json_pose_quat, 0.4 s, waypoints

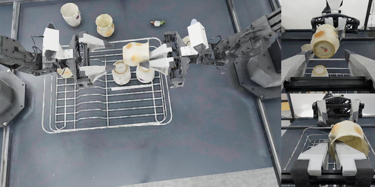R -7 -40 213, 2 100 -3, 100 -2 0, 6. L 16 48 216, 0 -100 -1, -100 0 0, 61. Camera -298 -9 794, 33 -2 -94, -11 -99 -2
{"right": {"position": [-0.007, -0.040, 0.213], "rotation": [0.486, -0.512, -0.505, -0.496], "gripper": 0.006}, "left": {"position": [0.016, 0.048, 0.216], "rotation": [0.496, 0.503, -0.502, 0.498], "gripper": 0.061}}

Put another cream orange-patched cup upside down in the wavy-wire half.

{"right": {"position": [-0.010, -0.036, 0.221], "rotation": [0.495, -0.504, -0.501, -0.500], "gripper": 0.000}, "left": {"position": [0.016, 0.048, 0.215], "rotation": [0.495, 0.504, -0.503, 0.498], "gripper": 0.062}}
